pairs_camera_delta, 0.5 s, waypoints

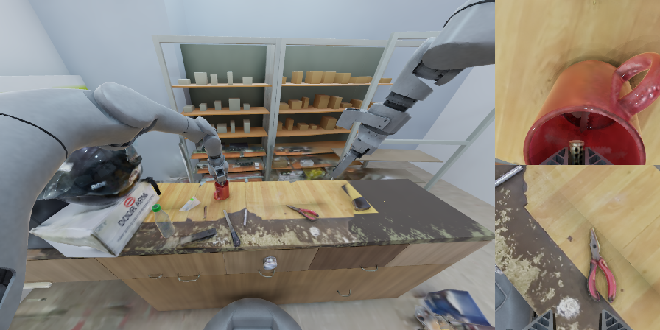R 325 24 521, -20 72 66, 64 -42 65, 32. L -149 103 844, 0 62 78, -94 26 -21, 8. Base. Camera 636, 0 -84 -54

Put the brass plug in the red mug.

R: position x=+0 y=+0 z=+0 rotation rx=+0.1 ry=+0.0 rz=+0.0 grip=+2 | L: position x=+0 y=+20 z=+12 grip=-8 | base forward=+0 left=+0 turn_left=+0.0
